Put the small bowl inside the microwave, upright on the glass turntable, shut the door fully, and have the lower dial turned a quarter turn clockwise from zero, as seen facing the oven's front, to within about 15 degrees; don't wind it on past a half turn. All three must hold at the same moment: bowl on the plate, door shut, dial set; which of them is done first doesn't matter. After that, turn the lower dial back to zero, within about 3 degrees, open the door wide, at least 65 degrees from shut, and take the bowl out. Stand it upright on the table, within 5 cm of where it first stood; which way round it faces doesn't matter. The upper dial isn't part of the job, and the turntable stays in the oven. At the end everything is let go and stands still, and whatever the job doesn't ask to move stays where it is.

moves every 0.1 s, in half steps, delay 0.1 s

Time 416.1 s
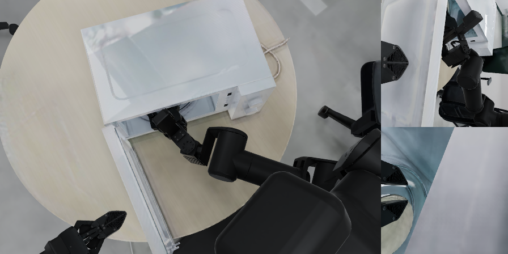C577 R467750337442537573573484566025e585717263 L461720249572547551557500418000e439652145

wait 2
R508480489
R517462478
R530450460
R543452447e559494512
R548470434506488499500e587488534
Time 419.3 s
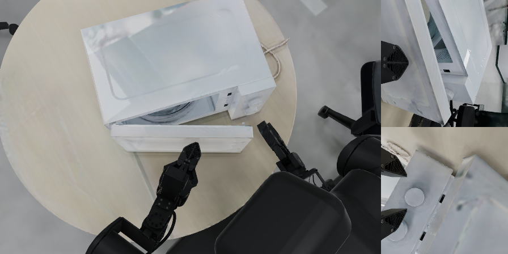C577 R552746313452513587453413487052e637694268 L505721294536548580591500460000e442685169

R513506510508504486500 L504498564500488500500
R508504506e507492468 L500496543502492501500
Re509490462 L495500529500494500500
R509500502 L497500523500494500500
R506500502 L495500514
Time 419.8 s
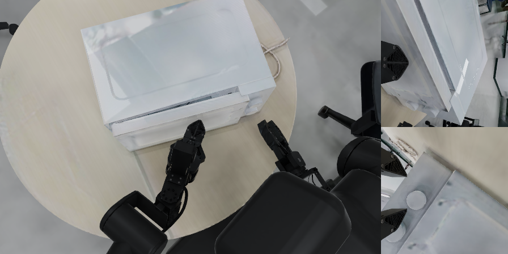C577 R553746315454512588445418482052e637694261 L506721307528547584595499468000e447695182

L498500506
L495498504
L495498504
L492498504
L492498504
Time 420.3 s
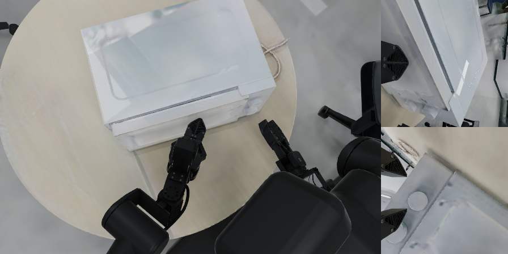C577 R554746315455512588445418483052e637694261 L507721308528547584595499469000e447696183

L495498504
L495498504
L495498504
L495498504
L495498504
L495498504
L495498504
R483500509 L495498504
R468500519 L493498502
R463496529e489510479 L493498502
R463496535e490508477 L495498504
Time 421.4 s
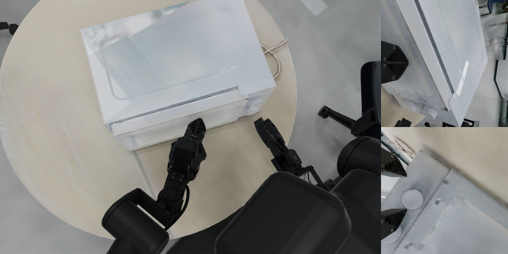C577 R549747317454512588445418483052e636695260 L507721308528547584595499469000e447696183

R482496534 L495498504
R490498530 L495498504
R495498516 L495498504
R497496508e502498494 L493498502
R499500502500500500460e502498491 L493498502
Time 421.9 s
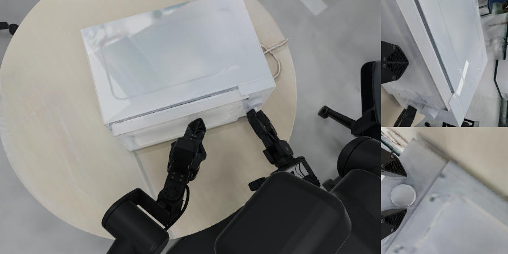C577 R545746323455512588445418483052e635696259 L507721308528547584595499469000e447696183

R502500501500500500460 L495498504
R502500501500500500460 L495498504
R500498500501500498464 L495498504
R500498500501500498464 L495498504
R500498500500500500464 L495498504
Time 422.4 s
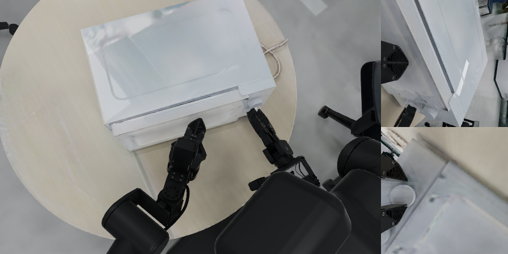C577 R545747323455512588445418483037e635696258 L507721308528547584595499469000e447696183

R500498500498500513490 L493498502
R501498498492500527490 L493498502
R503496500489500534490 L495498504
R503494500489500537490e508490486 L495498504
R502496501488500539490e510488477 L495498504
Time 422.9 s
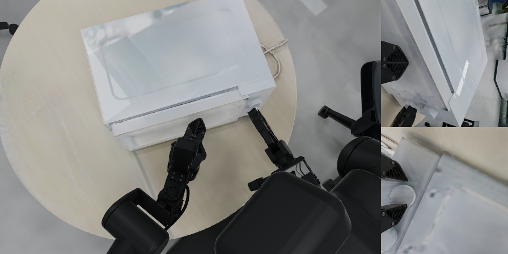C577 R545747323452508588463408488037e635696259 L507721308528547584595499469000e447696183

R503496502488502539490 L495498504
R503496502488502539490 L493498502
R503496502488502539490 L493498502
R503498502489502537490 L495498504
R503498502489502537490 L495498504
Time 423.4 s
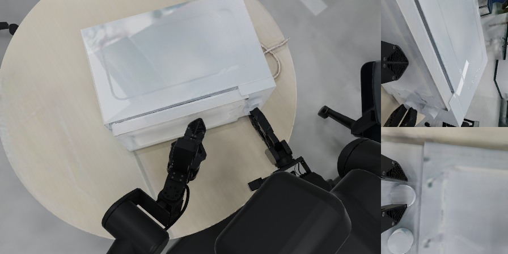C577 R545747323451501587498400500037e637694255 L507721308528547584595499469000e447696183

R503498502491500538490 L495498504
R502498501491500538490 L495498504
R500498503491500538490 L495498504
R500500503490502540490 L493498502
R500498503490502540490 L495498504
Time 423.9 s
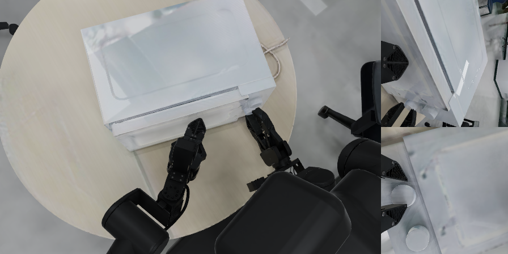C577 R545747323452493588533406511037e636694255 L507721308528547584595499469000e447696183

R500498503489500537490 L495498504
R500500503489500537490 L495498504
R499500502491500538490 L493498502
R499500502490500540490 L493498502
R499500502490502540490 L495498504
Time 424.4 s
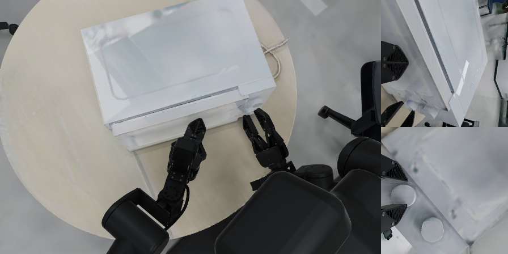C577 R545748323456487589563425520037e633697256 L507721308528547584595499469000e447696183

R499500502490502533490e479516491 L495498504
R497498500492500527490e481514488 L495498504
R499498502496500515490 L495498504
L495498504
L493498502
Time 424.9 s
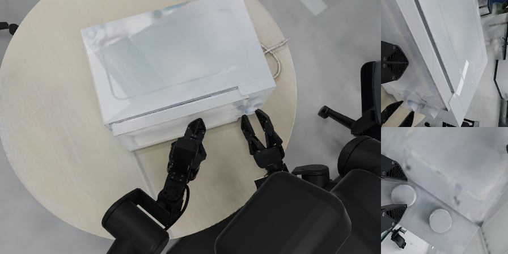C577 R545748323459484590578443525037e630700256 L507721308528547584595499469000e447696183

L495498504
L495498504
L493498502
L495498504
L495498504
L493498502
L493498502
L495498504
L495498504
L495498504
R500498500505500486490 L495498504
R502498501509500472490 L493498502
R502498501511500463490 L493498502
R502498501512500458490 L495498504
R502498501512500458490 L495498504
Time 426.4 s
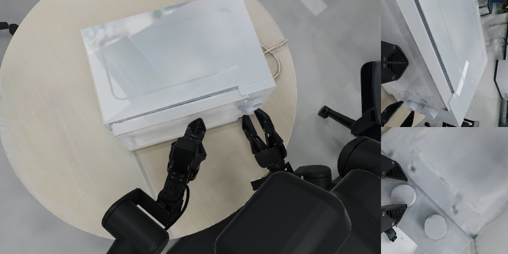C577 R545748323457486589564426519037e632698254 L507721308528547584595499469000e447696183

R503496502512500458490 L495498504
R503496502512500458490 L495498504
R502496501512500458490 L493498502
R502496501512500458490 L496488492
R502496501513500460490 L500476480499500502500
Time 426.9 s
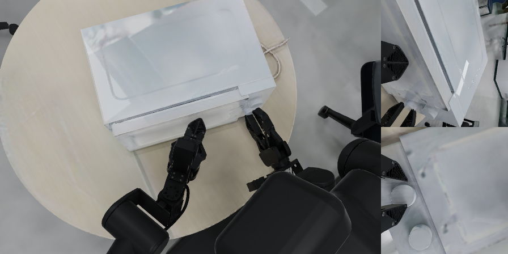C577 R546747323453493588531405510037e635694251 L507721308527547584595499469000e447695184

R502496501513500460490e504492488 L502464484495508504500
R502496501512500458490e503494490 L500456497492514504500
R503496500512502458490 L492440517491516506500
R503494500513502460490 L491434521490520507500
R501494498513500460490 L486444532494516505500
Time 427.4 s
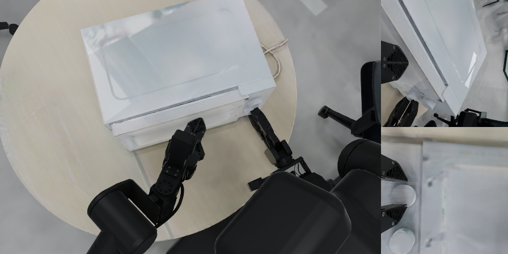C577 R546747323451502587493400498037e636693250 L507711306534554577592499460000e443691191

R501494498513500460490 L485462536495510504500e491476561
R501494498513500460490 L488490539496506502500e502490544
R501496498514500458490 L488502542
R500498497514500458490 L492518524
R500498497515500461490 L501524508
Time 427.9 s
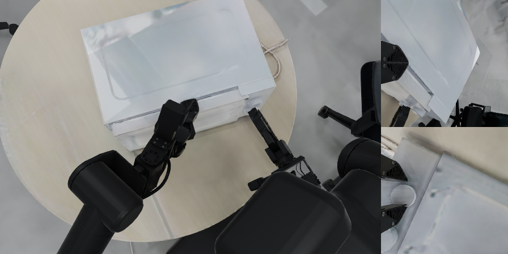C577 R545747323454511588456411488037e635695253 L503706316537557573589500455000e441686204

R500498497513498467490 L506528499
R498500499509498472490 L505530496
R500498500505500484490 L502522494
R501498498 L503512492
L503508492
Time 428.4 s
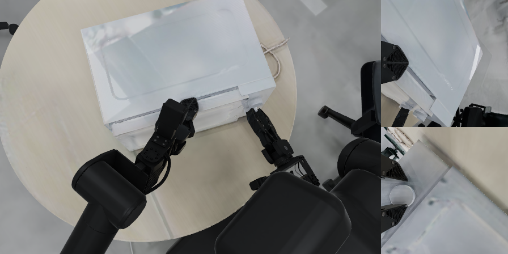C577 R545747323456515589437425481037e635695252 L503709317538557573589500454000e441687203

L503508492
L502510494
L502510494
L502508494
L502508494
L502508494
L502508494
L501508496
L501508496
L501508496
L501508496
L501508496
L501508496
L501508496
L501508496
L500508497
R501498498502500501518 L500508497
R501498498502500501518 L501508496
R501500498500500500516 L500508497
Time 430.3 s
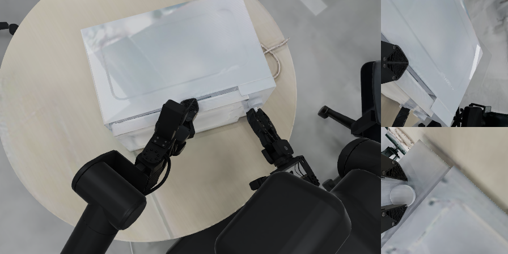C577 R545746323456513589437425480043e635695252 L503709317538556573589500454000e441687203

R501510498496500499506 L500508497
R501508498 L500508497
R501506498 L501508496
R501506498 L500508497
R501504498 L500508497
